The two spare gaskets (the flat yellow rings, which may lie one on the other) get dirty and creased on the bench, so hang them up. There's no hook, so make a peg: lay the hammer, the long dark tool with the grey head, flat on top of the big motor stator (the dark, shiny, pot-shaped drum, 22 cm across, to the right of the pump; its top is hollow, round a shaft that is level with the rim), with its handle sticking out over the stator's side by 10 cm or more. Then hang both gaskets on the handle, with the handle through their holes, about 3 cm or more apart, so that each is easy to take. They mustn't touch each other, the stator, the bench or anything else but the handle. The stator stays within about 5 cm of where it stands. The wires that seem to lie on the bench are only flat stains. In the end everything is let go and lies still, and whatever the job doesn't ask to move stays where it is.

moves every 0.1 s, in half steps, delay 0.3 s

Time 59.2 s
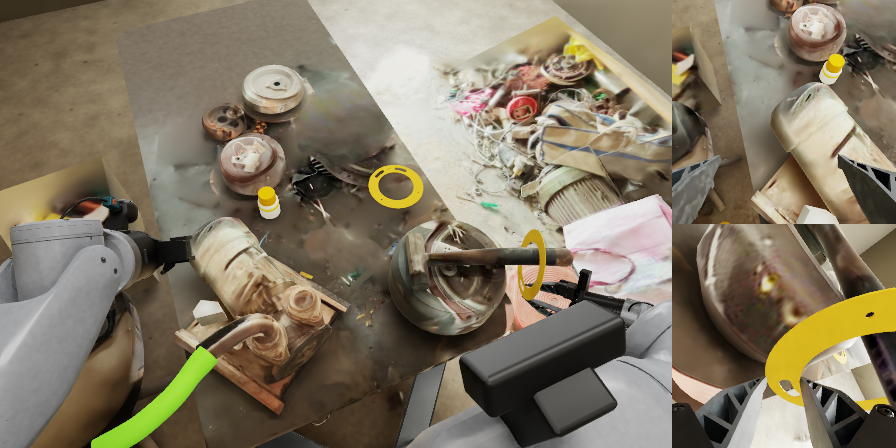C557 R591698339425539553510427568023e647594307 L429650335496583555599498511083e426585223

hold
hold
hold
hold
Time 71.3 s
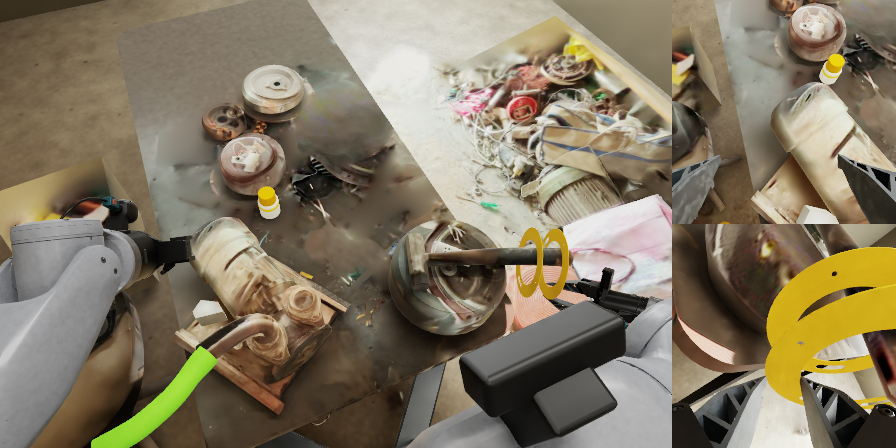C557 R602698340425540553509427568023e646594309 L429650335496583555599498511083e426585223

hold
hold
hold
hold
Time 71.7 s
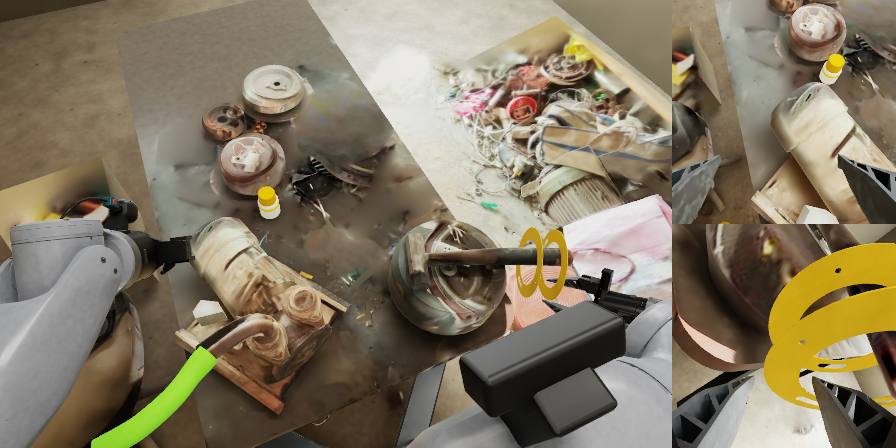C557 R602699340425540553509427568041e646595309 L429650335496583555599498511083e426585223

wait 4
R506498496
R514496493
R535490482
R554486474
R566486470
R568486469
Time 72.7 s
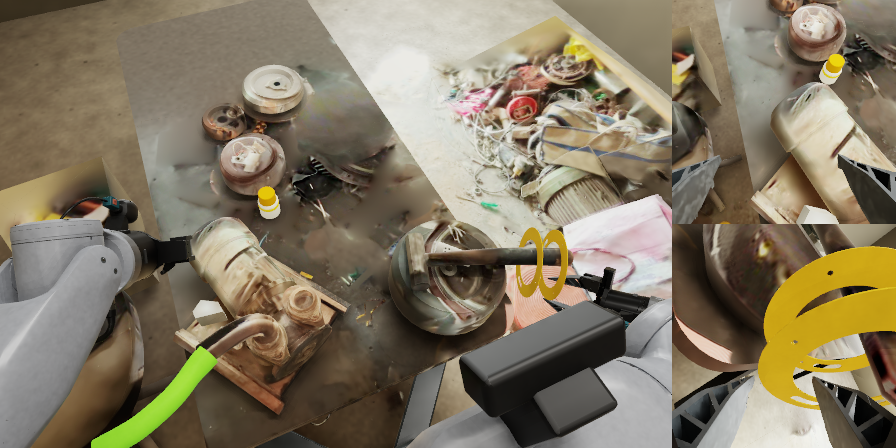C557 R603697340425538553510426567041e646594309 L429650335496583555599498511083e426585223

R555490475
R540494482
R521498491
R509502495
